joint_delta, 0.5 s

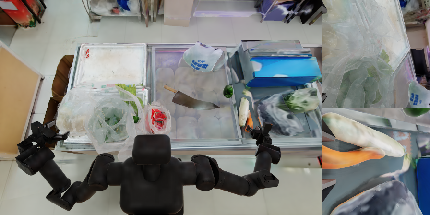R joints 38 -64 -22 -63 -60 11 29, 314 -743 55, 72 -9 -68, -12 -99 0, 60. L joints 29 34 72 -125 7 50 -93, 256 537 310, 70 -41 -59, -51 -86 -1, 107. Camera 27 -30 1267, 34 -1 -94, 0 -100 1

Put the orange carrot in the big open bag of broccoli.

R341507620585537491521499
